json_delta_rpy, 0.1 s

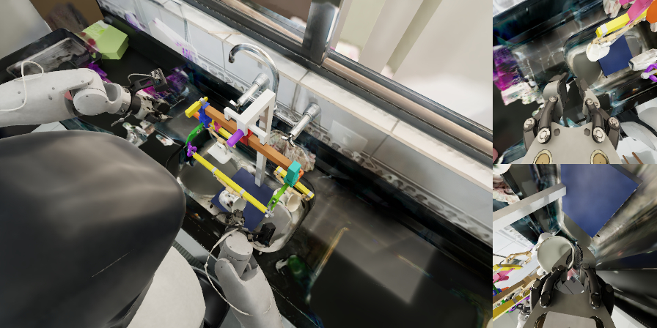R 342 26 9, 56 44 -70, -73 -15 -67, 8. L 415 367 204, 58 -27 -77, -42 -91 0, 19. Camera 149 -174 931, 35 28 -89, 62 -78 0

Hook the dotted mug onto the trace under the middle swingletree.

{"right": {"grip": 0.19}}
